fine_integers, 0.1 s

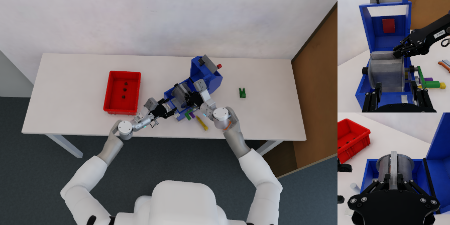R 612 -34 170, 69 51 -50, 60 -80 0, 12. L 558 46 152, 62 -76 -20, -77 -63 0, 54. Camera 30 42 1267, 40 1 -92, 5 -100 1
61210,-3382,16972,-23576,-7862,-13552,1198,55761,4597,15183,18883,-8954,15351,5447

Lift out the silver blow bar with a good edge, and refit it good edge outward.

61396,-3588,16975,-23601,-7853,-13604,0,55759,4598,15177,18891,-8953,15351,5570
